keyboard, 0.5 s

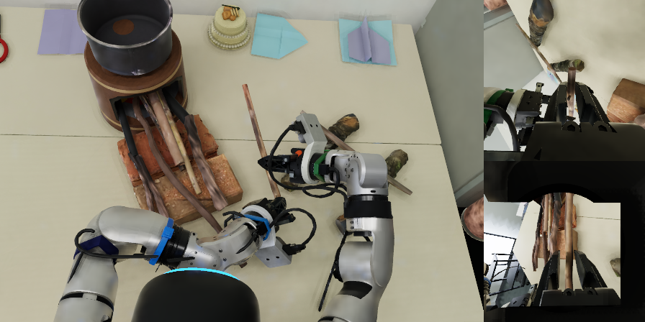R 101 719 364, -74 57 35, 67 63 38, 23. L 125 743 292, 52 59 62, -74 67 -2, 11. Camera 847, 7 89 45, 100 -7 0

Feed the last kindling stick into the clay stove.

R> d16 r8 s6 q1 l1 z11 L> a26 f2 s7 k4 q3 j3 x11
